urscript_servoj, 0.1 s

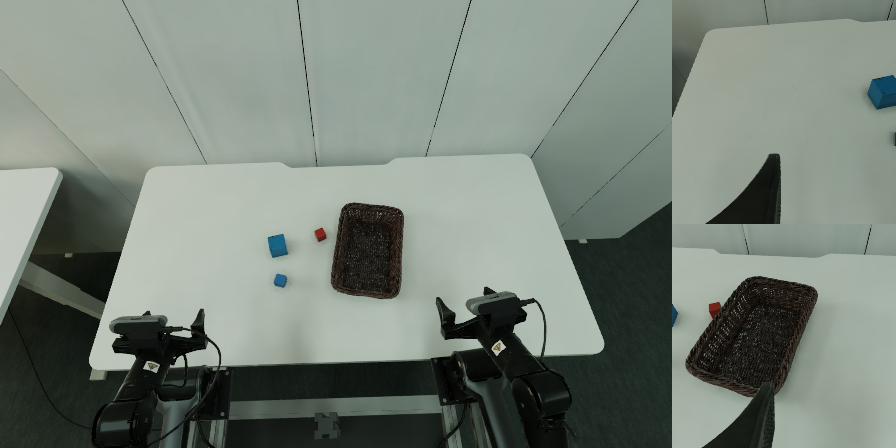R joints 3 1 -29 5 62 -4, 113 -281 292, 84 16 -51, 16 -99 -5, 100. L joints 1 0 -27 1 62 3, 114 313 291, 86 3 -52, -1 -100 -7, 100. Camera -104 -20 998, 51 -1 -86, -6 -100 -2
servoj([0.0504, 0.0193, -0.5046, 0.0878, 1.0753, -0.0642]) # right
rq_move(0) # right
servoj([0.0202, -0.0009, -0.4745, 0.0220, 1.0748, 0.0502]) # left
rq_move(0) # left

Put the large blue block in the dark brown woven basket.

servoj([0.1456, 0.2417, -0.5174, 0.1157, 0.9862, -0.0403]) # right
